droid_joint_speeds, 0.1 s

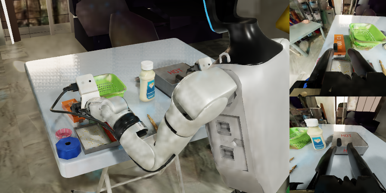R joints 4 4 -11 -35 2 25 -9, 278 -238 85, 92 -34 -19, -35 -94 1, 35. L joints -42 9 4 1 0 47 -15, 417 96 85, 86 -30 -42, -33 -94 0, 32. Camera -261 594 571, 58 -66 -48, -75 -66 0

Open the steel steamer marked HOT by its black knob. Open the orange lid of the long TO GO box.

[0.00, 0.00, 0.00, 0.00, 0.00, 0.00, 0.00, 0.56, -0.08, 0.05, 0.06, 0.06, -0.01, 0.09, 0.01, 0.58]
